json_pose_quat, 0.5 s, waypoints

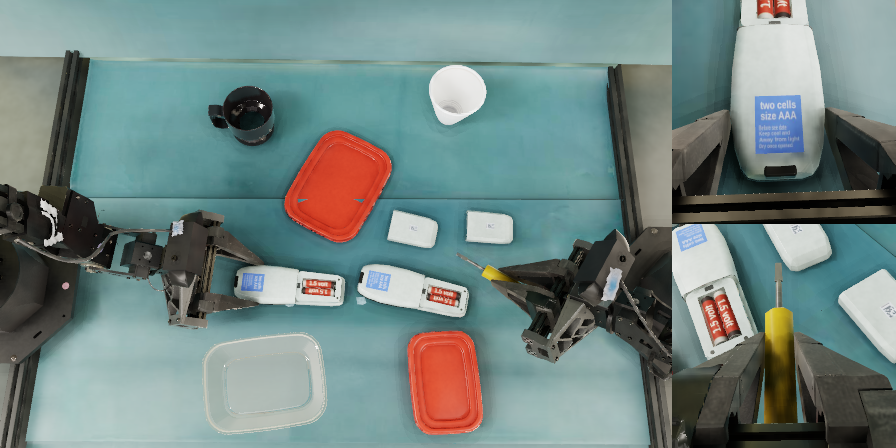R 18 -209 66, 42 73 -54, 83 -55 -11, 15. L 15 126 16, -6 -81 -59, -100 7 1, 52. Camera -144 7 835, 29 1 -96, 2 -100 0
{"right": {"position": [0.018, -0.209, 0.066], "rotation": [0.269, -0.786, -0.389, -0.397], "gripper": 0.015}, "left": {"position": [0.015, 0.126, 0.016], "rotation": [0.336, 0.609, -0.650, 0.306], "gripper": 0.052}}

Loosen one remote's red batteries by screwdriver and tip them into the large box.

{"right": {"position": [0.001, -0.117, 0.096], "rotation": [0.272, -0.676, -0.640, -0.244], "gripper": 0.000}, "left": {"position": [0.014, 0.128, 0.015], "rotation": [0.334, 0.609, -0.652, 0.303], "gripper": 0.012}}
